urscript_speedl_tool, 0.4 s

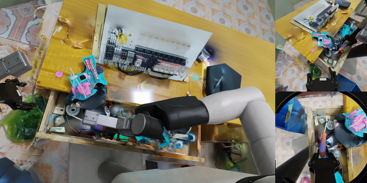R 82 705 77, -35 94 7, 20 0 98, 31. L -175 610 162, 43 86 28, 54 1 -84, 68. Camera 811, 28 91 31, 95 -30 0

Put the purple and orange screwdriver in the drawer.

speedl(in_tool([-0.003, 0.013, 0.028, -0.06, 0.00, 0.16]), a=5) # right
rq_move(255) # right
speedl(in_tool([0.000, 0.000, 0.000, 0.00, 0.00, 0.00]), a=5) # left
rq_move(4) # left
